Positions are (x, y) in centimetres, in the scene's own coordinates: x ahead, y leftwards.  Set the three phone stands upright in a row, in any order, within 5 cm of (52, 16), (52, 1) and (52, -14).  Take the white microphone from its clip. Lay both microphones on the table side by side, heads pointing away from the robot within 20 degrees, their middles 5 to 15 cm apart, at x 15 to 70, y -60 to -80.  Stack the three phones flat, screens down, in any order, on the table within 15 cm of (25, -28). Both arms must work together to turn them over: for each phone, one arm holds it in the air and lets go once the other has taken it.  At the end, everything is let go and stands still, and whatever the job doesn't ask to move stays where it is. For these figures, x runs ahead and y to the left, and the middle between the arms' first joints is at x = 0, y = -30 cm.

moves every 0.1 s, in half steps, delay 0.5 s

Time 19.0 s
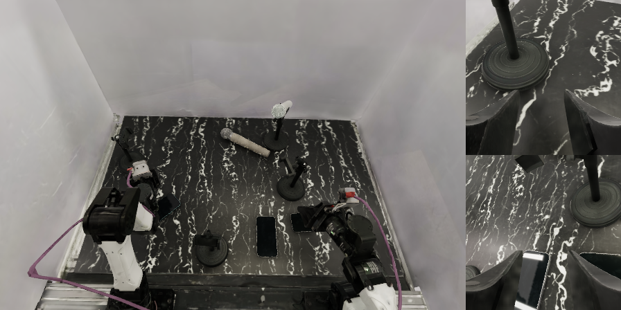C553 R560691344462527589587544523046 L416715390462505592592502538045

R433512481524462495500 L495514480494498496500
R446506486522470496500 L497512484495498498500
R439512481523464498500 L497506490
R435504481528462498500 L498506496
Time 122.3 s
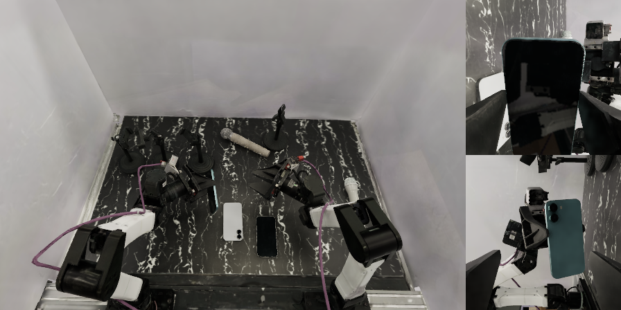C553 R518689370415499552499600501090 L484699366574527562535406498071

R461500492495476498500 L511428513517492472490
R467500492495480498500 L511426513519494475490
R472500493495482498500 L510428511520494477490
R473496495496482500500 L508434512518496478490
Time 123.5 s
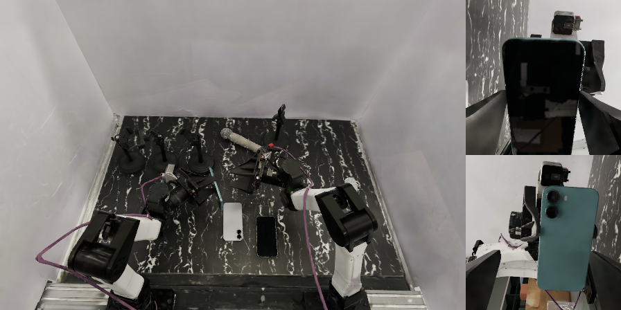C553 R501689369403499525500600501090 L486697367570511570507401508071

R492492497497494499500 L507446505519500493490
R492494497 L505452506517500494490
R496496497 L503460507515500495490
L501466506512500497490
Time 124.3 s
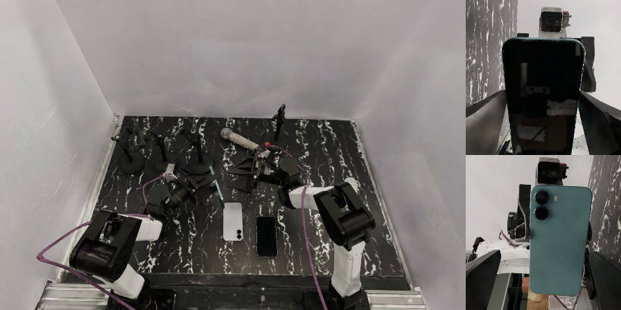C553 R499689369402500521500600500090 L487693367570504571502400505071

L498508501
L498508501
L498508501
L500508500
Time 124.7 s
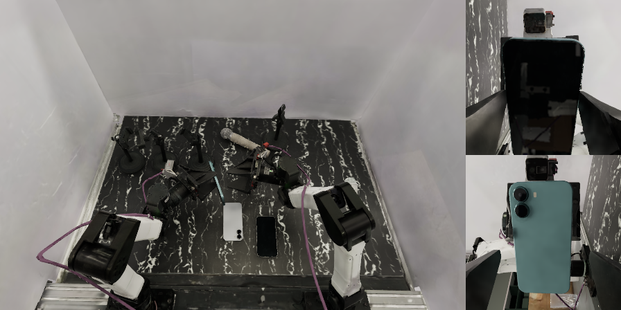C553 R499689369402501520501600498090 L488688368570499571500400499071

L500508500
L500508500
L500508500
L500508500
R492496493503498501500 L500508500
R485496487505496502500 L500508500
R474496475507492501500 L500506500
R465494466509490500500 L500506500
R465494464509490500500 L500506500
R469494468512492501500 L500506500
R481494478512494501500 L500504500
R485494483510496502500
R489494486509496500500
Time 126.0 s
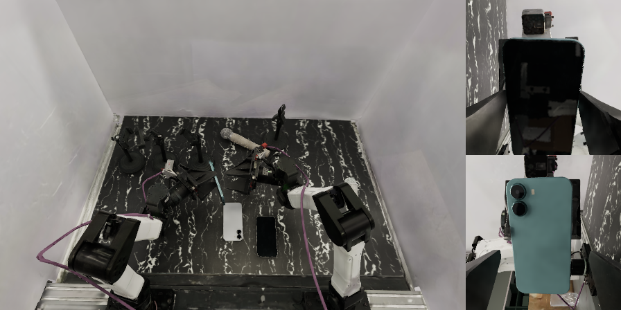C553 R497689367402501518501600498090 L488688368570499571500400499071

R486492485510496502500
R485494483509496500500
R485492483507496501500
R485492483507496501500
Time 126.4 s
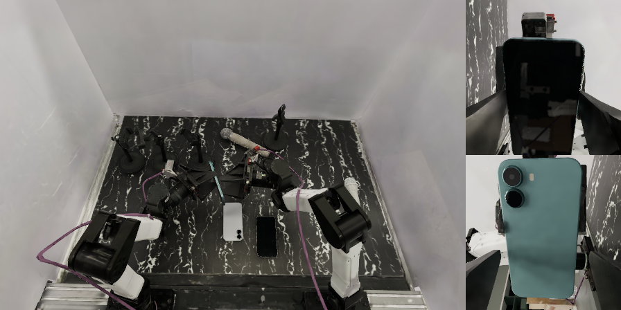C553 R492689362401501513501600500090 L488688368570499571500400499071

R490492489507498501500
R494492492507498501500
R498492496507500501500
R499492498507500501500
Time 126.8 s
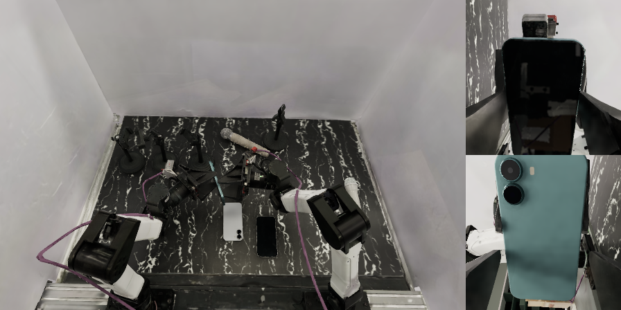C553 R491689360401501511501600500090 L488689368570500571500400499071

R499492498507500501500
R499492498507500501500
R499492498507500501500
R499492498
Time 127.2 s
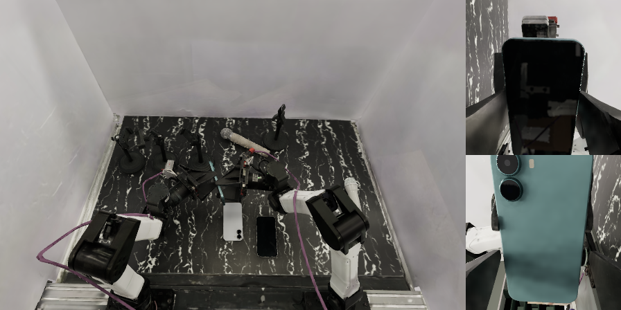C553 R489689358400501509501600500090 L488689368570500571500400499071

R499492498
R499492498
R499492498
R499496498
hold
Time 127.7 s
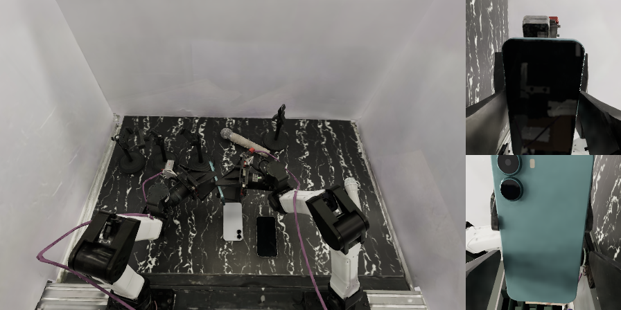C553 R489690358400501509501600502090 L488689368570500571500400500071

hold
hold
R501500502498500501460
R501500502498500501460
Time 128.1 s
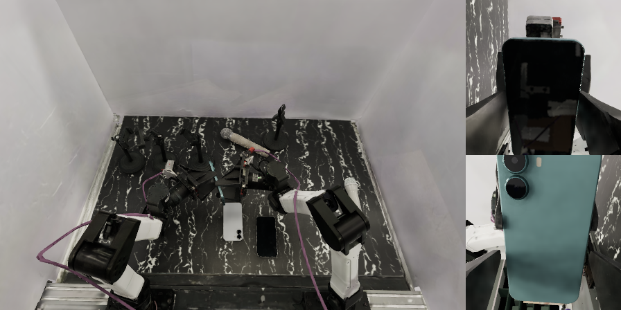C553 R489689358400500509501600504090 L488689368570500571500400500071

R501500502498500501460
R500498500499500503460 L500504500
R500498500499500503460
R500498500499500503460 L500504500
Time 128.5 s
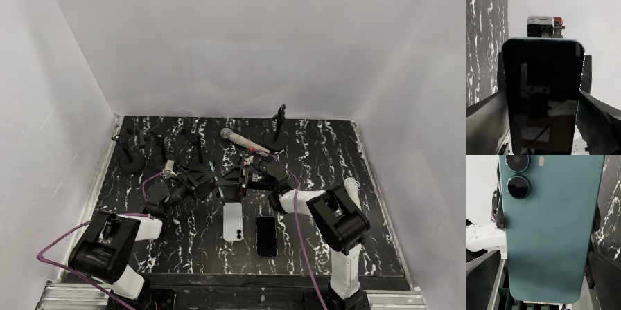C553 R489689358400500509501600504085 L488689368570500571500400500071

hold
L500504500
hold
hold
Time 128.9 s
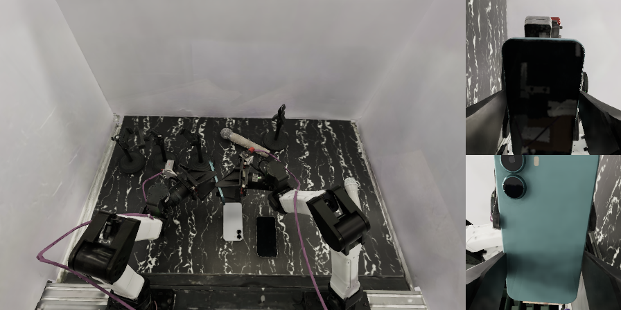C553 R489689358400501509501600504071 L488688368570499571499400499071

hold
hold
hold
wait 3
L500502500498500501520
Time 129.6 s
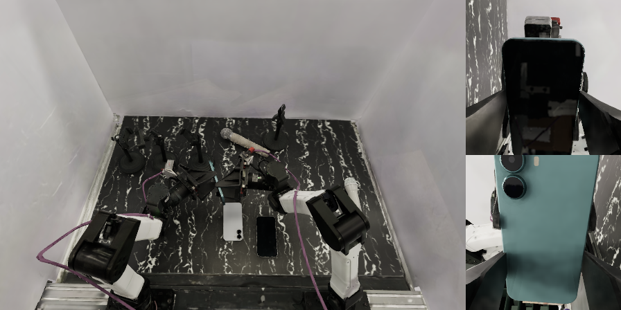C553 R489689358400500509501600504071 L488688368570499571500400499071

L500502500498500501520
L500502500498500501519
R501508502
R499514503504502494490
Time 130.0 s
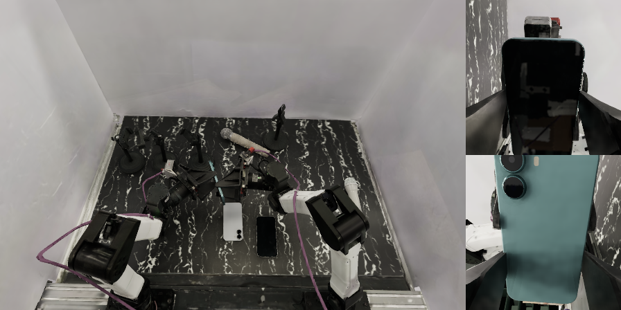C553 R489689358400500509500600504071 L487688368570499571500400499071

R499512503504500494490
R501512502504500494490
R501510502 L491498504500496500500
R501506502 L482496509502494499500
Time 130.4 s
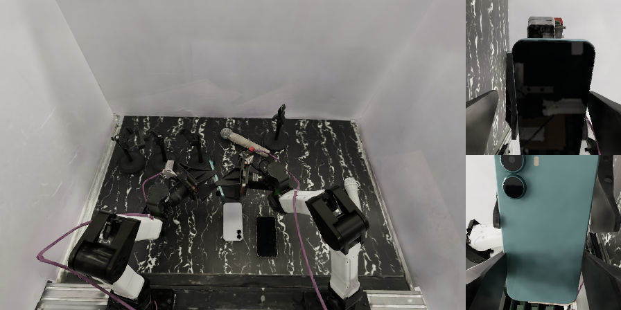C553 R489687358400497509498600502071 L487689368570500571500400500090

R509504509500504496490 L455494522502486499500
R518502514502508495490 L432494533502480499500
R517498512501506497490 L439494530502482499500
R522508500504510485490 L446494526502484499500
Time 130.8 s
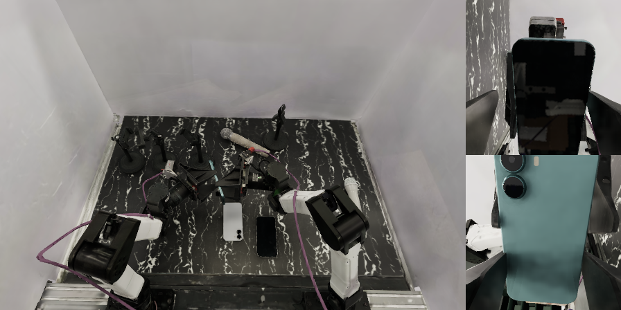C553 R489688358400499509499600503071 L487689368570501571500400501090

R531520491505514473490 L456494519502486499500
R536534478505516460490 L465494515504490498500
R537546471506516453490 L474494510504492498500
R533562466505516446490 L491492504
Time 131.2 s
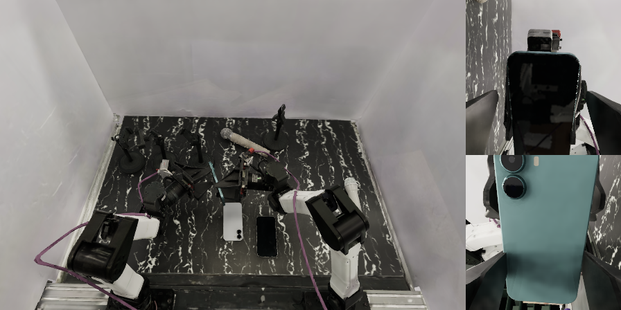C553 R489690358400502509502600503071 L482690372565501576500400501090

R531578458501516442490 L496492502
R529586455500516440490 L496492502
R529584450499514438490 L496492502
R530574456500514440490 L496492502
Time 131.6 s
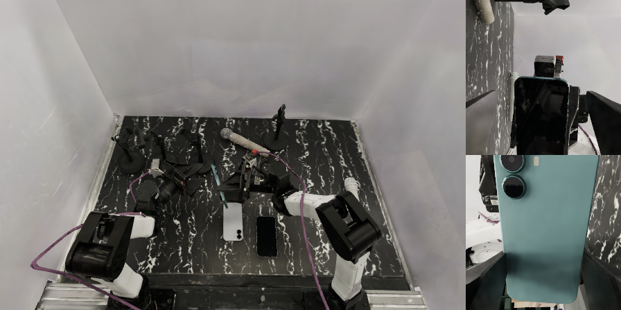C553 R492691356402512513513599507071 L475690375560501580500400501090

R532568465500514440490 L496494502
R531558472502514441490 L496496502
R527548478502514441490
R523530487506514444490
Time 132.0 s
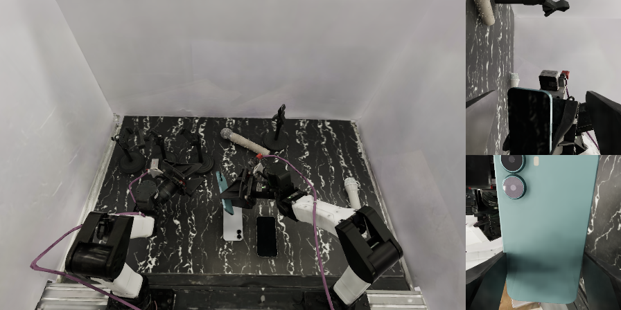C553 R496697351409535523538592509071 L475690375560501580500400501090

R519518493509514445490
R521512497509516445490
R523512498509516445490
R525516501508516443490
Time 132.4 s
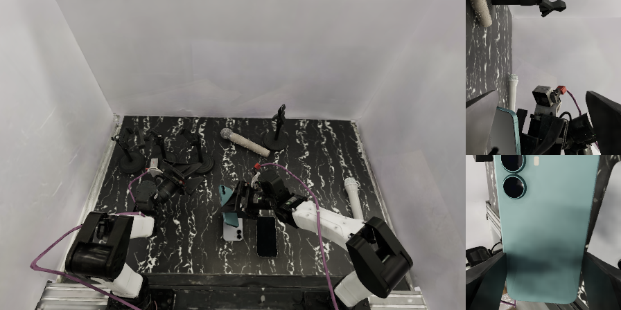C553 R499707344424559527563577507071 L475689375560499580500400499090

R528524502504518440490
R529534504502518437490
R531538500502518435490
R535540499502520437490
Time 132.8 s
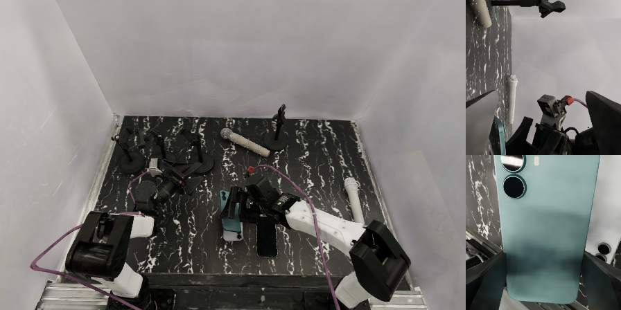C553 R500709342442575532581558508071 L474689375559499580500400499090

R538540500504520436490
R538560500503520447490
R537576502503518456490
R537584502502516468490
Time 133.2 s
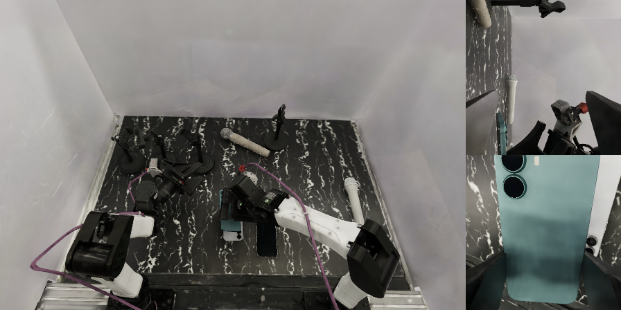C553 R500708342463585538593537507071 L474689375559499580500400499090

R531578505503514474490
R526562503502512481490
R519556502502510486490
R514550502502510490490
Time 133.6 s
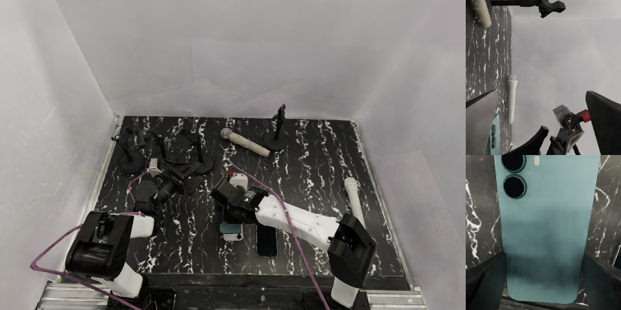C553 R501712341485590541599514505071 L474689375559499580500400499090

R514552502502510490490
R514554502502510490490
R514552502502510490490
R514550502502508490490
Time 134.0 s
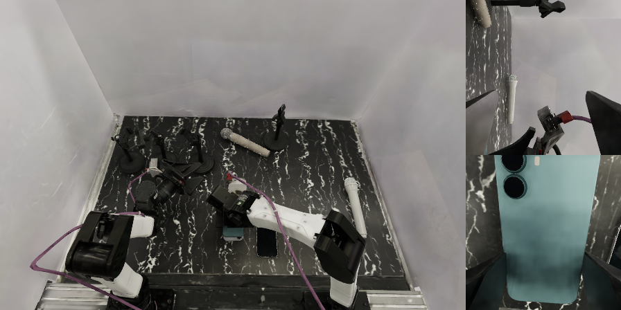C553 R504720341495591541600505503071 L474689375559499580500400499090

R514548502503508492490
R516548501500508491490
R516542501500508491490
R516536501500508491490
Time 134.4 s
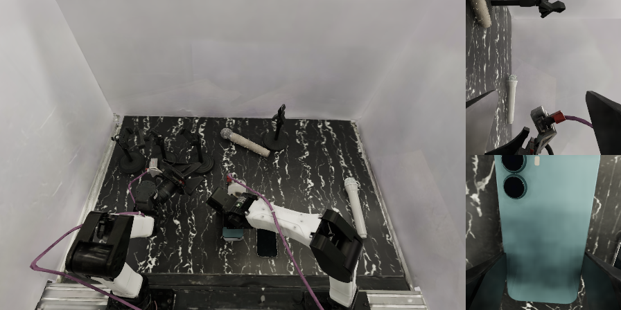C553 R504723341495591542600504502071 L474689375559499580500400499090

R518532500500508491490
R518530500500508491490
R519530498500508491490
R519530498500508491490
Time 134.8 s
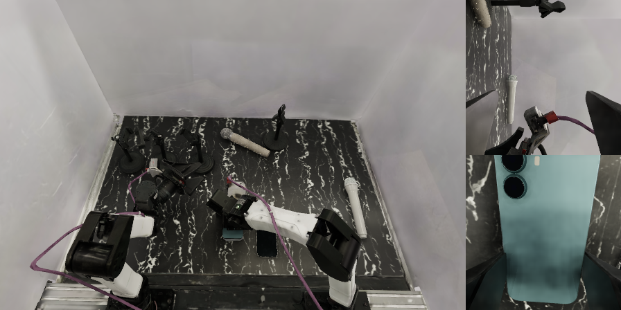C553 R504726341495591542600504502071 L474689375559499580500400499090

R519528498500508491490
R513520498501506493490
R505508502
hold
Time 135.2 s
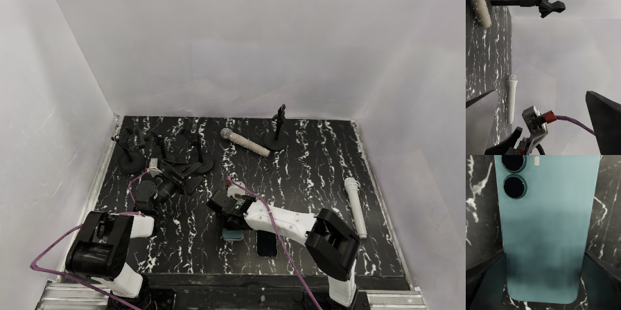C553 R503726341495591542600505502071 L474689375559499580500400499090

hold
hold
hold
hold
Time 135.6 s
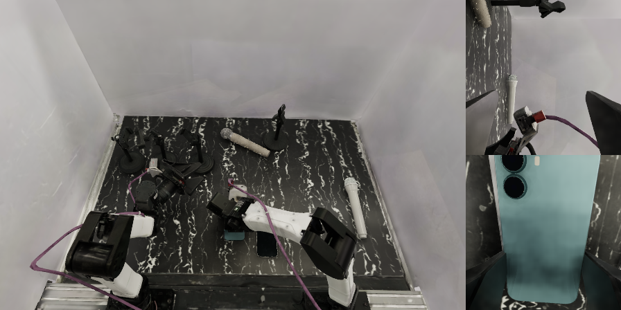C553 R506730341500591542600501499071 L474689375559499580500400499090

R499498498500498500520
R499498498500498500520
R499498498500498500519
hold
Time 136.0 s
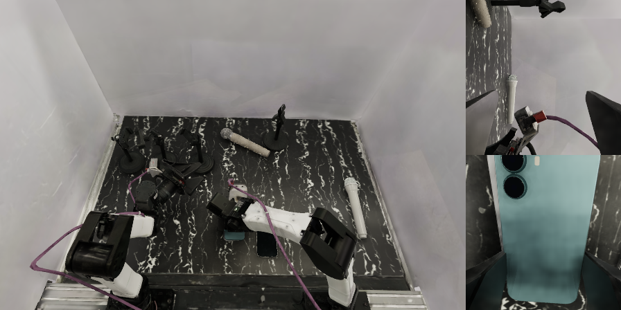C553 R506730341500590543600500498071 L474689375559499580500400499090

hold
hold
hold
R499488498499500503500
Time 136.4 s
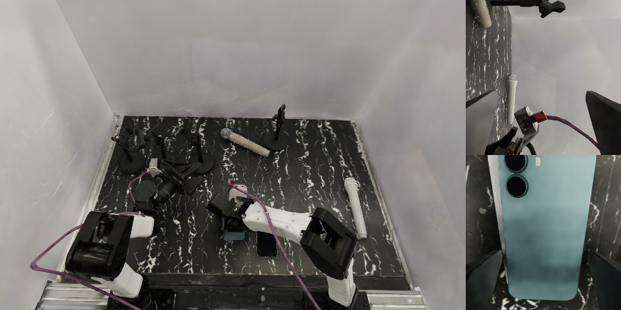C553 R506730342500590543600500498089 L474689375559499580500400499090

R497476499501500506500
R495452503505500511500
R491428504509500518500
R504408505513500523500
R522400505517500525500
R554432501513500518500
R573466500508500512500
R572490505505502506500
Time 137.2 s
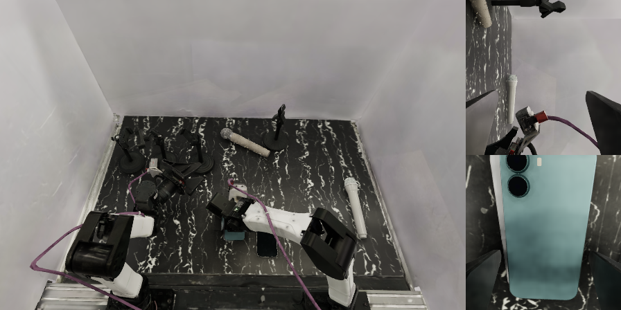C553 R505729342499590544600502498090 L474689375559499580500400500090

R572504507
R561504506503500505500
R554502505503498507500
R545500505503498507500
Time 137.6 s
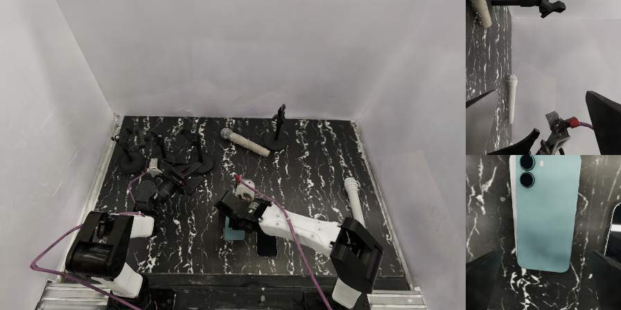C553 R509716340490586550599512500090 L474689375559499580500400500090

R531498505502498508500
R521498503502498508500
R518496505501498506500
R517496503501498506500
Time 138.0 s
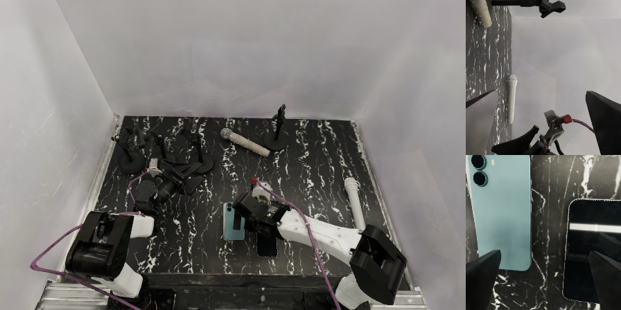C553 R521718340493585551599510498090 L474689375559499580500400500090

R515496504499498507500
R516498501499498507500
R514498502499498507500
R514498502499498507500
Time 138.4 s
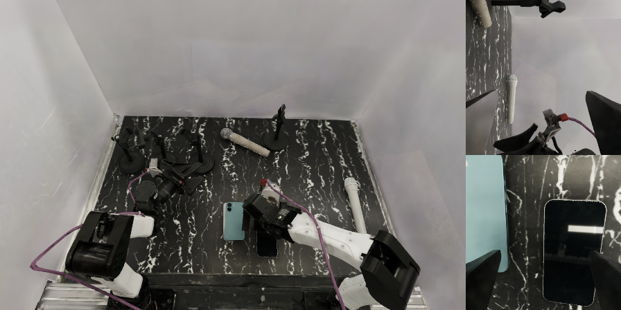C553 R528719340493585553599510497090 L474689375559499580500400500090

R508496503499498507500
R502494504500498509500
R497494504500498509500
R496494502499498507500
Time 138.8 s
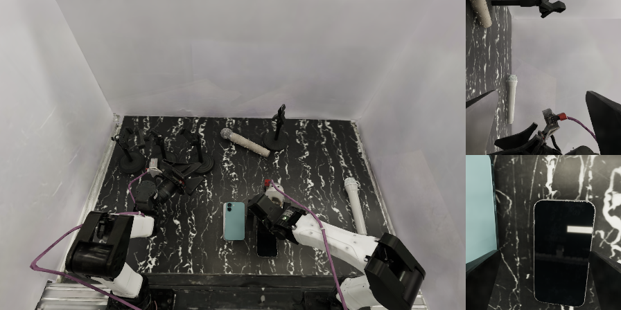C553 R531720340493585553599510497090 L474689375559499580500400500090

R496494502499498507500
R498494501499498507500
R499494503499500507500
R498496501
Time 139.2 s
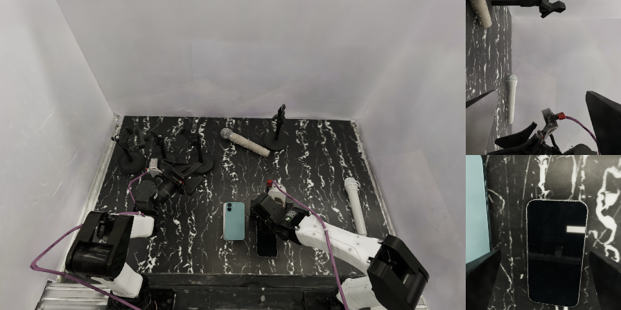C553 R532720340493584553599510497090 L474689375559499580500400500090

hold
hold
hold
hold
